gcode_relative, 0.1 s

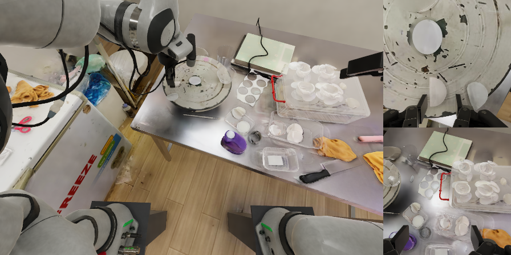R 350 -365 398, 49 1 -87, -3 -100 -4, 89. L 536 108 155, -1 2 -100, -100 -6 1, 45. Camera 74 9 701, 42 2 -91, 3 -100 -1

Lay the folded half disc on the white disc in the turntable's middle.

T2 G91 G1 X-0.2 Y0.3 Z0.9 A0.0 B0.0 C0.0 S44.7
